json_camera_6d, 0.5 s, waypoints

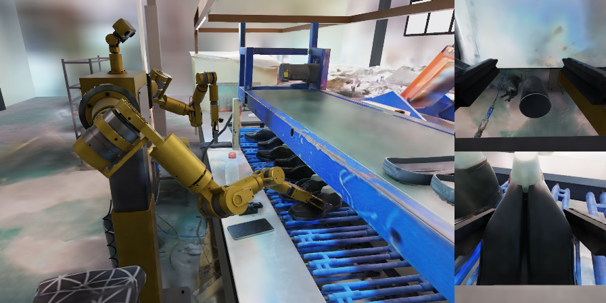R 412 217 1238, 79 32 53, 44 31 -84, 91. L -72 -62 1723, 2 94 34, 14 33 -93, 90. Camera 644, 0 -94 -34
{"right": {"position": [0.412, 0.217, 1.238], "rotation": [0.432, -0.896, -0.102, 0.444, 0.310, -0.841], "gripper": 0.091}, "left": {"position": [-0.072, -0.062, 1.723], "rotation": [0.989, -0.065, 0.129, 0.143, 0.334, -0.932], "gripper": 0.090}}

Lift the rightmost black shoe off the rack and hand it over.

{"right": {"position": [0.357, 0.095, 1.208], "rotation": [0.435, -0.896, -0.095, 0.458, 0.310, -0.833], "gripper": 0.050}, "left": {"position": [-0.072, -0.062, 1.723], "rotation": [0.990, -0.065, 0.129, 0.143, 0.333, -0.932], "gripper": 0.090}}
